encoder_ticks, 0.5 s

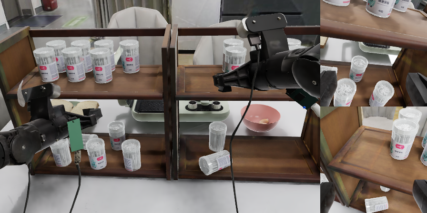R joints 32 60 -65 -21 37 22, 303 -144 356, 84 31 -44, 35 -94 1, 83. L joints -18 58 -30 -15 -7 -1, 321 210 244, 93 -22 -30, -15 -96 24, 71. Camera -249 -31 604, 86 8 -50, 7 -100 -3
2409,2734,1305,1813,2466,2295,83,1841,2704,1706,1878,1969,2034,71

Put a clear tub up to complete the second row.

2409,2734,1305,1813,2466,2296,84,1517,3082,1784,1285,1387,2277,72
